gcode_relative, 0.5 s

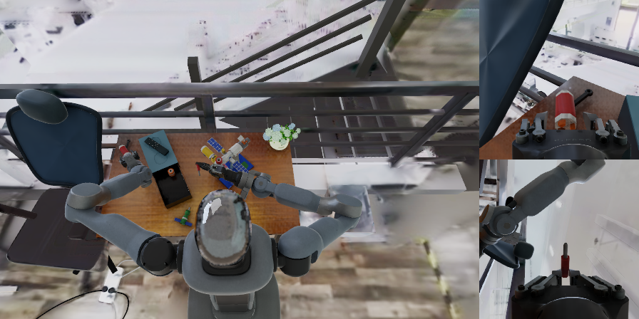R 401 130 316, 29 93 24, -17 -19 97, 12. L 619 571 40, 69 52 -50, 60 -80 0, 55. Camera -157 -35 1370, 48 -1 -88, -2 -100 0

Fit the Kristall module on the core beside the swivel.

T1 G91 G1 X0.0 Y0.0 Z0.0 A0.0 B0.0 C0.0 S0.0
T2 G91 G1 X14.7 Y11.2 Z-12.9 A0.0 B0.0 C0.0 S55.6
